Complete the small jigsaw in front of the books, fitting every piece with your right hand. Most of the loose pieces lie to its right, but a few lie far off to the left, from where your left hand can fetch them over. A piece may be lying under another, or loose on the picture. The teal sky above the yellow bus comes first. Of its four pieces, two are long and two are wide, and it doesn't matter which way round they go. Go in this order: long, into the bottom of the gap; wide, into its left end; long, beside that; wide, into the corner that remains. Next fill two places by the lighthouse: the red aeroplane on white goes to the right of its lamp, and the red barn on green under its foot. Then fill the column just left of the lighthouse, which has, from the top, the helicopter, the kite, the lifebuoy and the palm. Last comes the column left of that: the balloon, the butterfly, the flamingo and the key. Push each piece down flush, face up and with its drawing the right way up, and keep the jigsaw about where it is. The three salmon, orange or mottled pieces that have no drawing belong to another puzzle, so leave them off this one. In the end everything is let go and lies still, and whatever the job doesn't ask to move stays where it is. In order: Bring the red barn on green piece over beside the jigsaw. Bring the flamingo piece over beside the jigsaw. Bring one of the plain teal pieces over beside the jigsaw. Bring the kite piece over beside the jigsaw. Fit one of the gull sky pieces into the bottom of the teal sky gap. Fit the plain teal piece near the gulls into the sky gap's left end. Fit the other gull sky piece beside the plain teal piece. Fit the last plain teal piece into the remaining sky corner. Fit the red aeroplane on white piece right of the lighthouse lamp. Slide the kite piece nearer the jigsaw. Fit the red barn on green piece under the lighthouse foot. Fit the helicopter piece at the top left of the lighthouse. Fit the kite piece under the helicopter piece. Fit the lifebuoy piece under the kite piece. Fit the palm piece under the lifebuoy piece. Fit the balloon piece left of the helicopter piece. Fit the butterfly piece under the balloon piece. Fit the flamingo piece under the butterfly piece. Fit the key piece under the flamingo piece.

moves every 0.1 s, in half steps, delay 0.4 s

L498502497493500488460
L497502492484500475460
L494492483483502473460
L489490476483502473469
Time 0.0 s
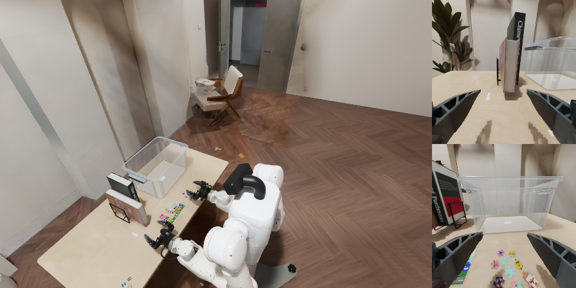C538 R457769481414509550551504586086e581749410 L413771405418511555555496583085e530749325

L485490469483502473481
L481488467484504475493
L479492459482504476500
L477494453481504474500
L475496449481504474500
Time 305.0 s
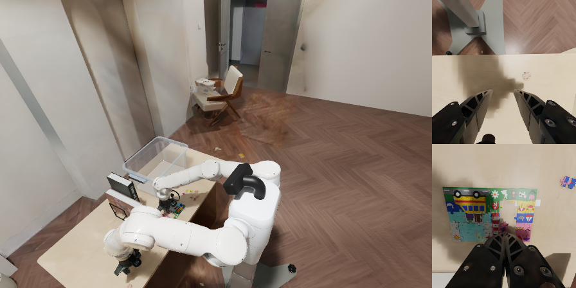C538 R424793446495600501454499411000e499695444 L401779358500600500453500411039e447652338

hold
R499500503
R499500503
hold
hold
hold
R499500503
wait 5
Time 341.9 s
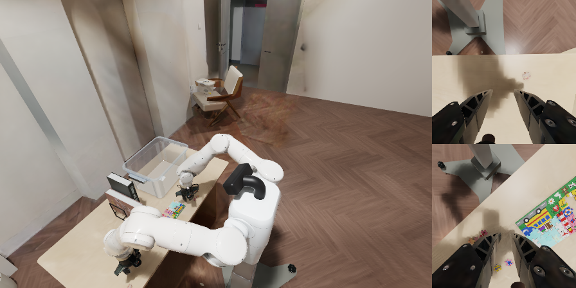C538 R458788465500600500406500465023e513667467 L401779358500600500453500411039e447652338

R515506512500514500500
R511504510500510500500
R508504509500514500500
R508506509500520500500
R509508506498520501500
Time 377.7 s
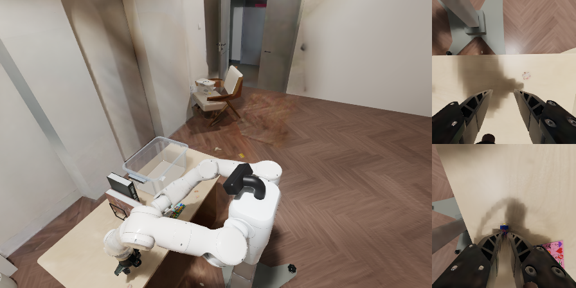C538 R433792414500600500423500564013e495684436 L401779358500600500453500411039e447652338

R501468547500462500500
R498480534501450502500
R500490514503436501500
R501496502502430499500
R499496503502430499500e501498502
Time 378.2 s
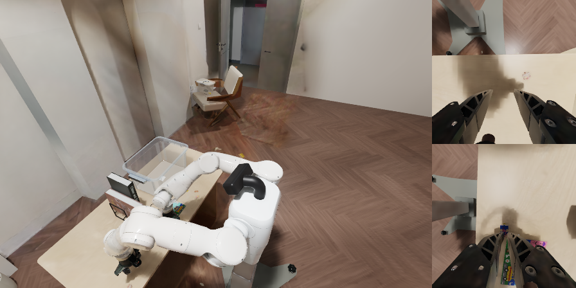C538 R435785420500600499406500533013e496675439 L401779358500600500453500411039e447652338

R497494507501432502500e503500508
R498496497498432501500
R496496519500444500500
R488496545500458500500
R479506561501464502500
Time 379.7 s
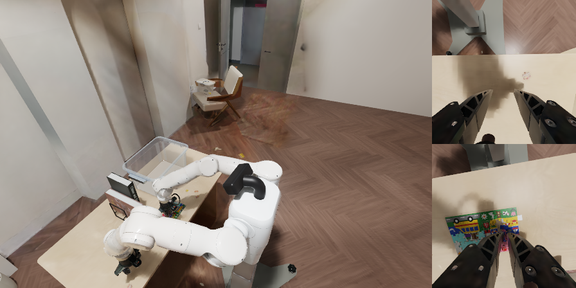C538 R430789438500600500441500419013e496683441 L401779358500600500453500411039e447652338

R491508508501488502500e503524501
R494508506501492502500e505522504
R498510497
R499504498
R497500499
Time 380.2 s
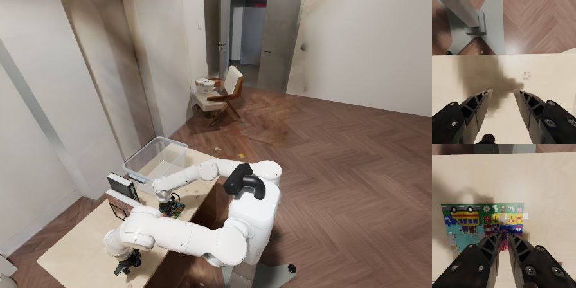C538 R428792440500600501453501411013e496688439 L401779358500600500453500411039e447652338

R496496500
R497496499
R497496499
R497496499
R497496499
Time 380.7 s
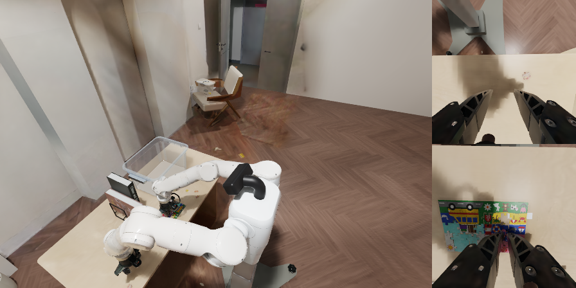C538 R428794441499600501455500411013e497691439 L401779358500600500453500411039e447652338

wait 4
R502502499499502498500
R503504501
R503504498
R503502498
hold
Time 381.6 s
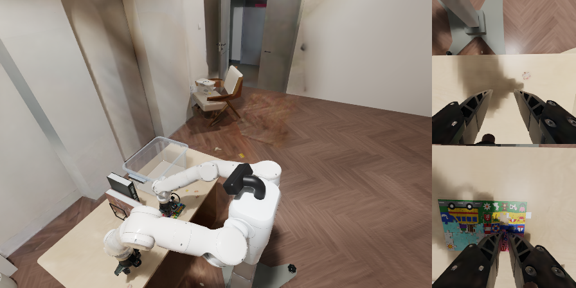C538 R427793441499600500455500411013e497691439 L401779358500600500453500411039e447652338

hold
hold
hold
R498500501
hold
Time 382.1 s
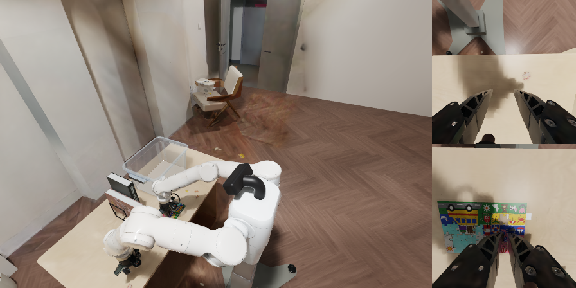C538 R428794440500600500455500411013e497691439 L401779358500600500453500411039e447652338

hold
R502502499
R502502499
hold
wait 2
R500500500500500500514
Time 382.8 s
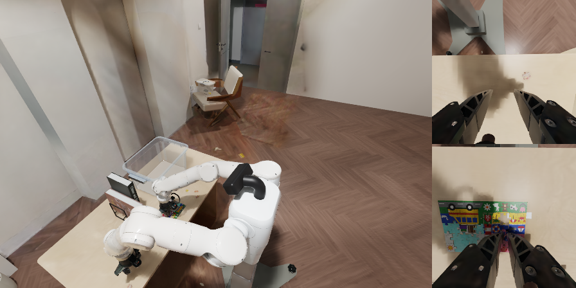C538 R428793441500600500454500411013e497691439 L401779358500600500453500411039e447652338

R498500501500500500505
hold
hold
hold
hold
hold
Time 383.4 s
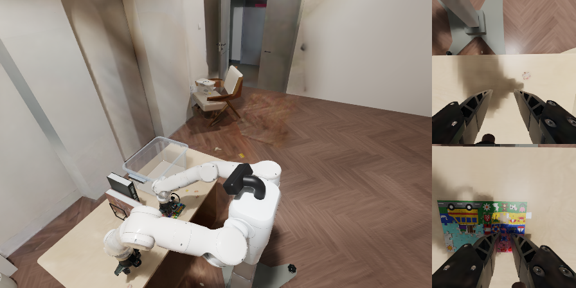C538 R427794441500600500455500411022e497692439 L401779358500600500453500411039e447652338

R500496500
R500494500
R498494501500500500481
R497496502500500500481
R498498501500500500494
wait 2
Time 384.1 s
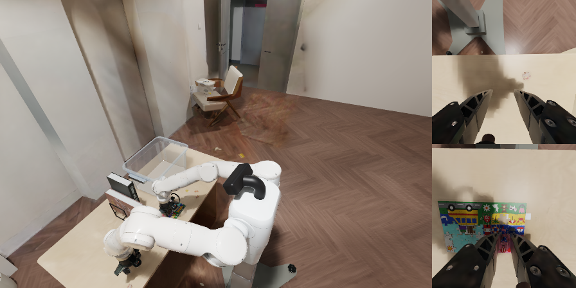C538 R428793440500600500455500411012e497691439 L401779358500600500453500411039e447652338

hold
R500502500
R503508501
R503506501
R503504501
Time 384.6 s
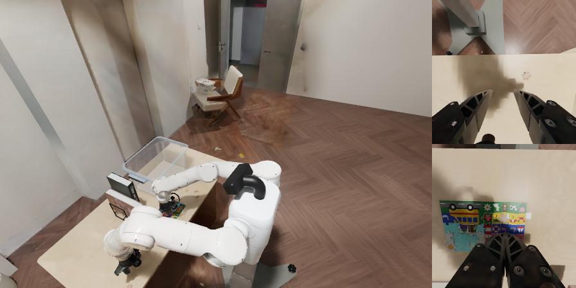C538 R428793441500600500455500411000e497691439 L401779358500600500453500411039e447652338

hold
hold
hold
hold
hold
R501502502
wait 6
R498492501
R496484500
R502482503500484500528
R509484506498468501528
R519484519500464500519
R523482526500464500500
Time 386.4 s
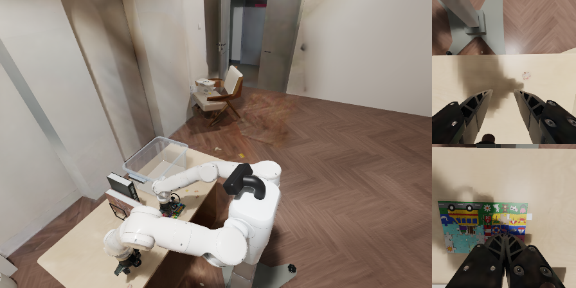C538 R428793441501600500455500411000e497691439 L401779358500600500453500411039e447652338

R528482532500464500500
R531482537500466500500
R532482546500466500500
R534484550500464500500
R535486556500464500500
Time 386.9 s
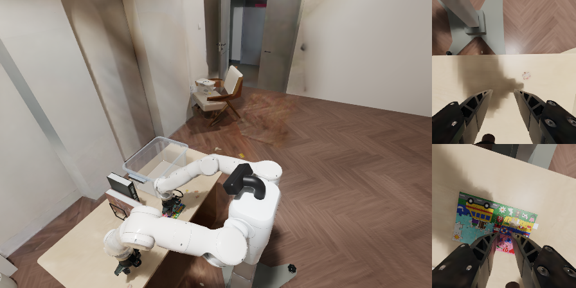C538 R432790444500600499483500401027e498683445 L401779358500600500453500411039e447652338

R535488559500464500500e513462518
R532490565500466500500e508466509
R532494572503464501500
R527498573503464501500
R525502569500466500500
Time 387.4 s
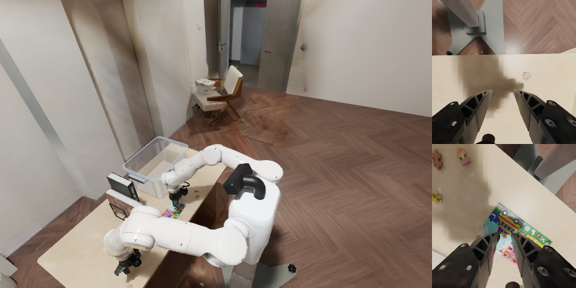C538 R441788456500600499517499401027e502675454 L401779358500600500453500411039e447652338

R517504568500466500500
R515508564500468500500
R507506538501482502500
R506506532501482502500
R504506533500476500500
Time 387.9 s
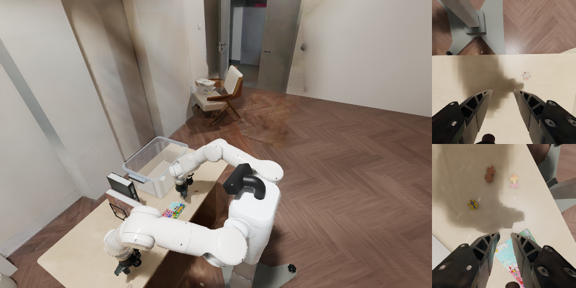C538 R448788473500600499550499413027e504671457 L401779358500600500453500411039e447652338

R506508536502480499500
R501508528501480502500
R499506522500480500500
R500504519500484500500
R498504515501486502500
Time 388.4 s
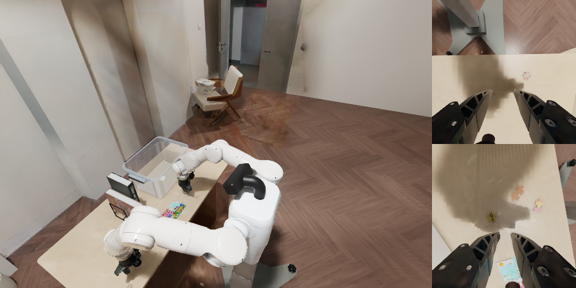C538 R450790483501600500568499426027e505675459 L401779358500600500453500411039e447652338

R499502510500490500500
R499504510500484500500
R496504512500476500500
R498504511500478500500
R494502506501488502500
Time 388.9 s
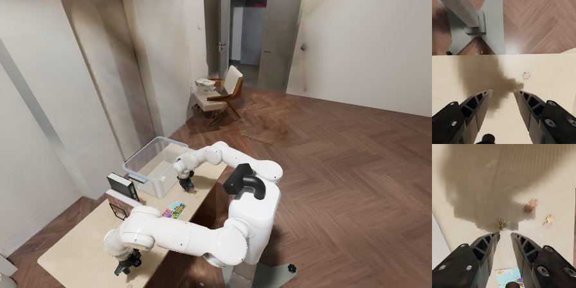C538 R450791488500600500579500438027e505678460 L401779358500600500453500411039e447652338

hold
R496500500
R497498499
hold
hold
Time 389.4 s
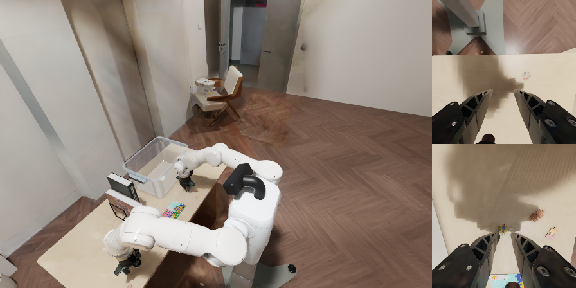C538 R450792490501600500587499450027e505681459 L401779358500600500453500411039e447652338

R496498500
hold
hold
hold
hold
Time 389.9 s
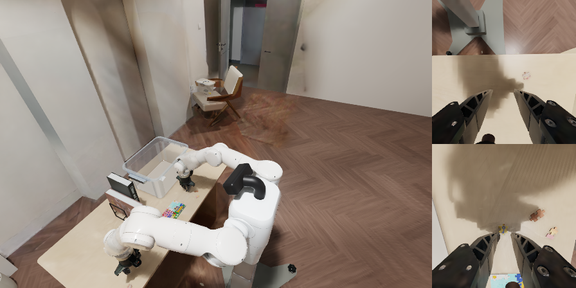C538 R450792490500600500587500450027e505681459 L401779358500600500453500411039e447652338

R502506499
R502510496
R501512497
R500510500
R500506500
hold
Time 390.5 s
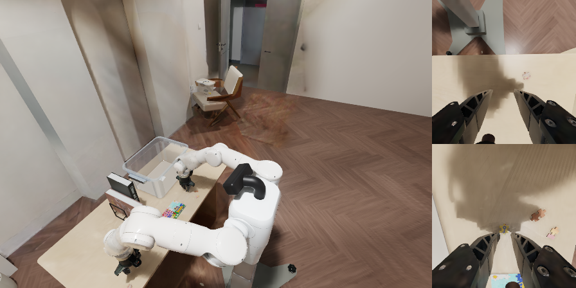C538 R450793490500600500587500450027e505681459 L401779358500600500453500411039e447652338

hold
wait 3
R500502500498502501487
R500502500498502501487
R502502499499500498493
hold
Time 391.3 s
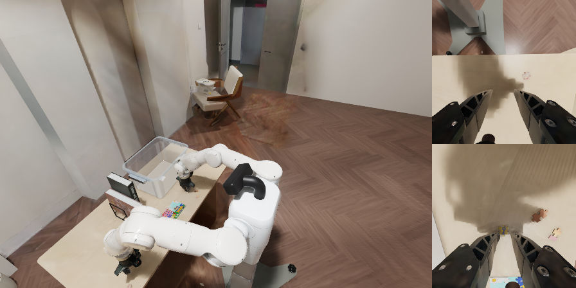C538 R450794490500600500587500451027e505682459 L401779358500600500453500411039e447652338

hold
hold
R502502499500500500506
hold
hold
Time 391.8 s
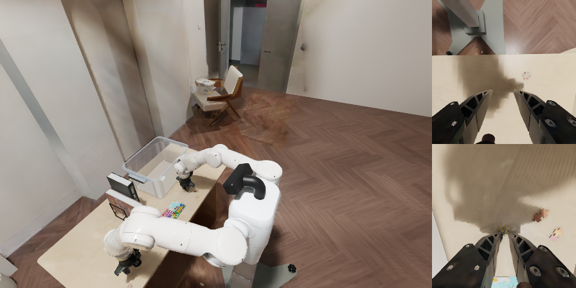C538 R450794490500600500587500450018e505683459 L401779358500600500453500411039e447652338

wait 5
R500494500
R498486501
R506474484500518500500
R510464468500534500500
R509462447498536501500
R505464437499532503500
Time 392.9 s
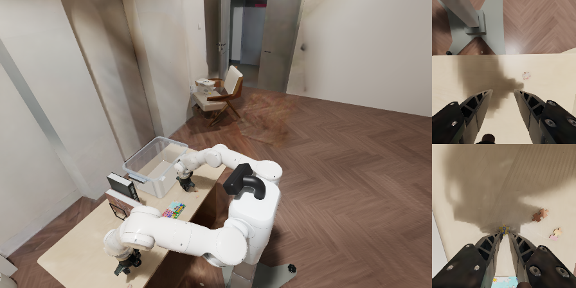C538 R450794490500600500587500450018e505681459 L401779358500600500453500411039e447652338

R505470445500524500500
R500474443500522500500
R492476434498524501500
R491476425498524501500
R491484456501514502500e493478478
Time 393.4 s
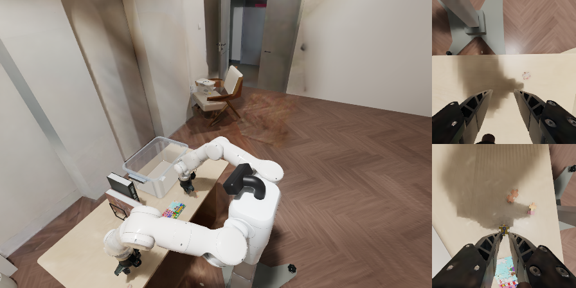C538 R453788480500600500571500430018e506669459 L401779358500600500453500411039e447652338

R495490484500536500500e496490490
R497494507502566499500
R494494506501576502500
R496498500499576503500
R499498498498576501500
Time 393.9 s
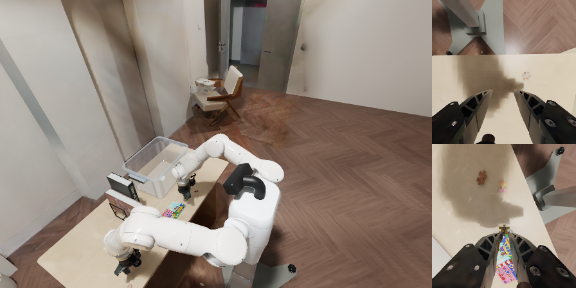C538 R453784465500600499556499417018e505662455 L401779358500600500453500411039e447652338

R499498498499576498500e494496490
R497498499500576500500e491494482
R495496508503576501500
R498494508503576501500
R497494507503576501500
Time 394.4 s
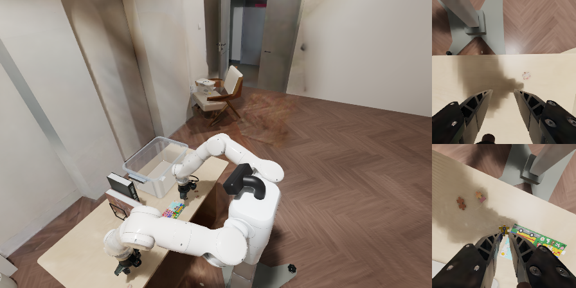C538 R453784465500600499484499401018e507662458 L401779358500600500453500411039e447652338

R496494505502576499500
R496494505500576500500
R492496503499576503500
R497498502501578502500
R488498470500554500500
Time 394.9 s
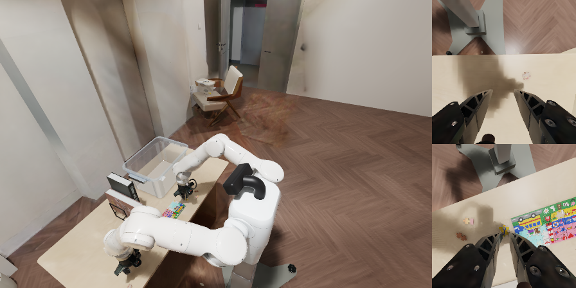C538 R453784465501600500422501438018e506662456 L401779358500600500453500411039e447652338

R480498442498532501500
R473498424498524501500
R484498456500514500500
R476504458498514501500
R464510454501524502500
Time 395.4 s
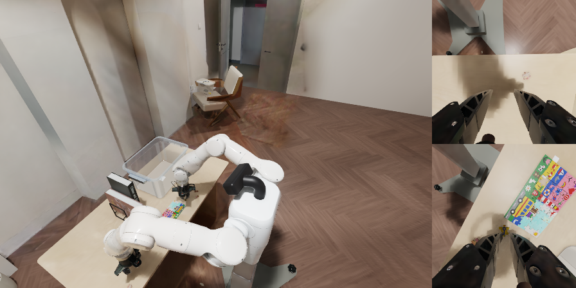C538 R452784463501600500400501494018e506663457 L401779358500600500453500411039e447652338

R458514441499524503500
R459516450499526503500
R462518462500526500500
R465516470498520501500
R472512478499514503500
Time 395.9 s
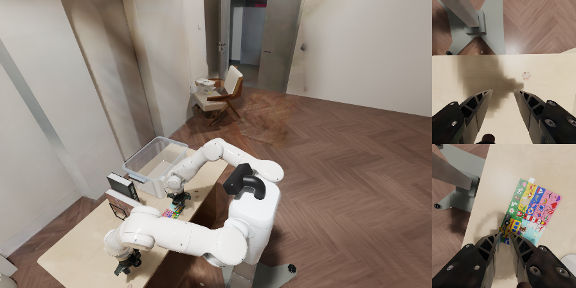C538 R446785449501600500401501514018e502666451 L401779358500600500453500411039e447652338

R475510487501516502500
R476510489500518500500
R479508492498516501500
R482506495499514503500
R485506495501512502500
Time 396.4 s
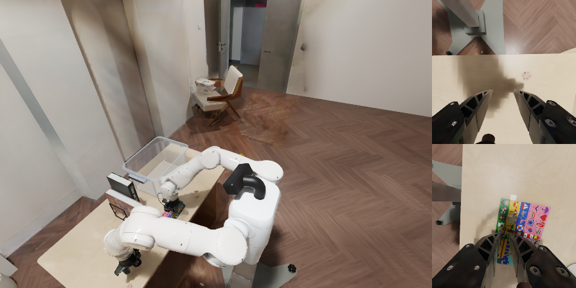C538 R439789441501600500405501531018e499674446 L401779358500600500453500411039e447652338

R485506495501510502500
R489506498499506503500
R493508500
R494504502
R494500502
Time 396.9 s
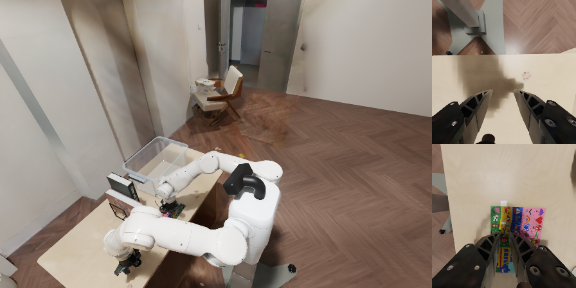C538 R435792439501600500410501544018e497680444 L401779358500600500453500411039e447652338

R492496503
R492496503
R492496503
R496498500
hold
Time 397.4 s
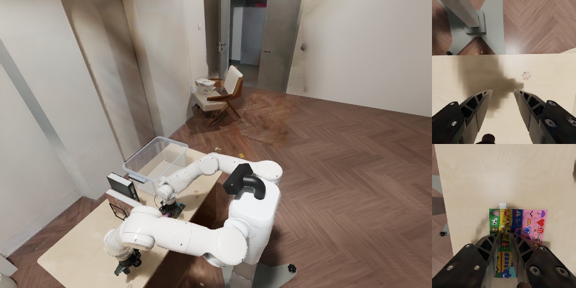C538 R435794439501600500411501545018e497682443 L401779358500600500453500411039e447652338

hold
hold
hold
hold
R499500498499498498500
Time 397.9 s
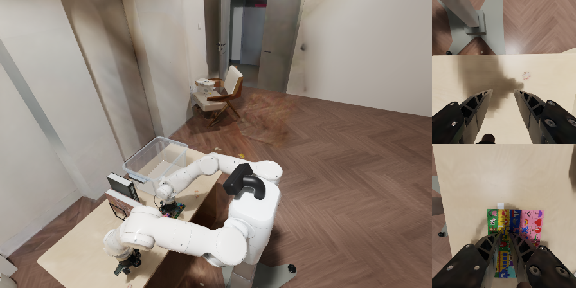C538 R434793439500600500411500546018e497682443 L401779358500600500453500411039e447652338

hold
hold
R504502502
hold
hold
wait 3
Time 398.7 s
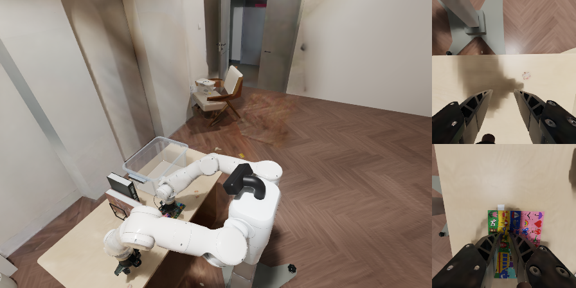C538 R434793438500600499411501545018e497682443 L401779358500600500453500411039e447652338

hold
R500500500500500500514
R500500500500500500505
hold
hold
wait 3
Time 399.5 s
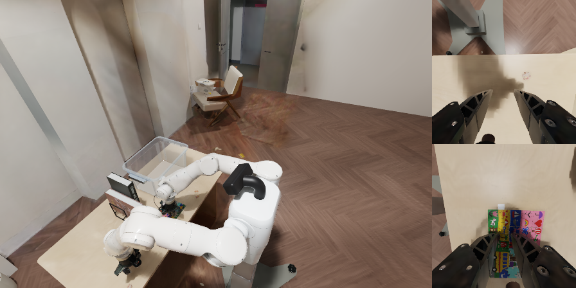C538 R434793439501600499411501545025e497682443 L401779358500600500453500411039e447652338

R495498496
R492496491
R495496492
R497498495500498500476
R499498498500500500476
R499500498500500500490
hold
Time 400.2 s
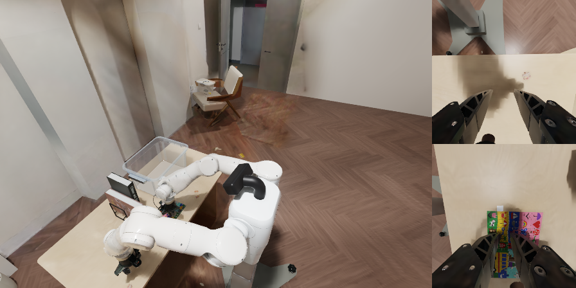C538 R433793438501600499411501545023e497682442 L401779358500600500453500411039e447652338

hold
hold
R501504497
R503508498
R503508498
R502504499
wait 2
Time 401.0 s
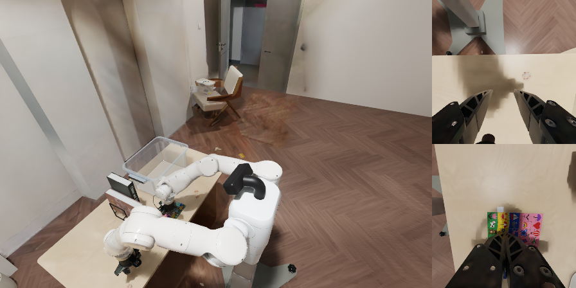C538 R433793438501600499410501544000e497683442 L401779358500600500453500411039e447652338

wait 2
R498492501
R496484500
R506478520501500502540
R515478538501500502540
R524476556500500500539
R525474562500500500519
R527474566501502502506
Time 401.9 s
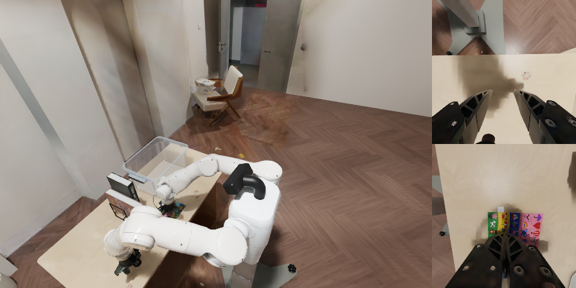C538 R434792438501600500410501544005e497682442 L401779358500600500453500411039e447652338

R524476560
R524478553
R519482545
R515484538
R511488529
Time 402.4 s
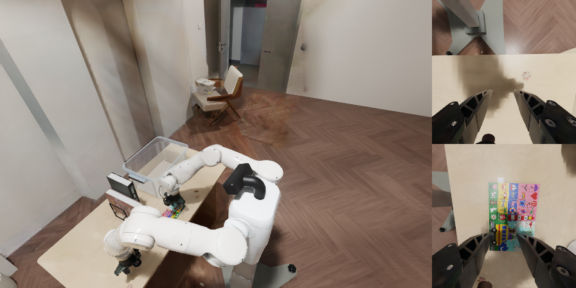C538 R440787451500600499411500545049e501673451 L401779358500600500453500411039e447652338

R511490524
R509492518
R508492516
R507492515
R507492515
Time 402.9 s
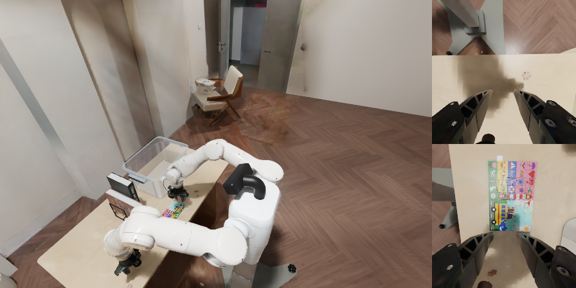C538 R444784461500600500411500545049e505669457 L401779358500600500453500411039e447652338

R505492516
R506494513
R504496510
R500496504
R499496503
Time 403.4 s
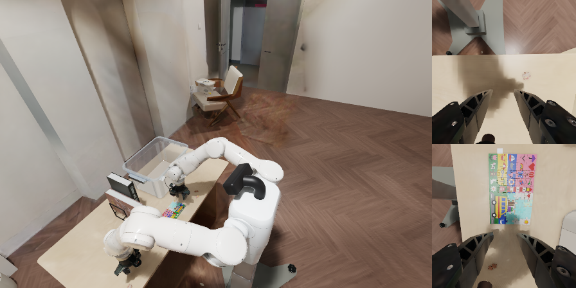C538 R445782464500600500411500545049e506668459 L401779358500600500453500411039e447652338

R499496503
R499496503
hold
hold
hold
hold
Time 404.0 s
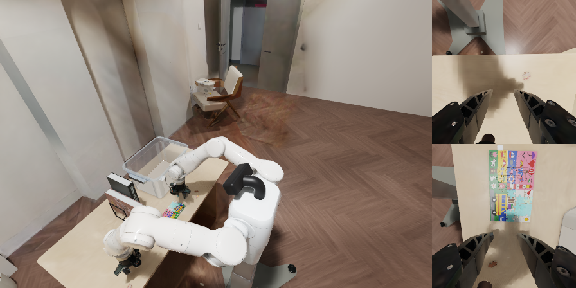C538 R446782465500600500411500545049e507667459 L401779358500600500453500411039e447652338

R503502498500482500460
R507502496500466500460
R506504491499464498465
R505506490500464500484
R501508490502462499500
R500510488502462499500
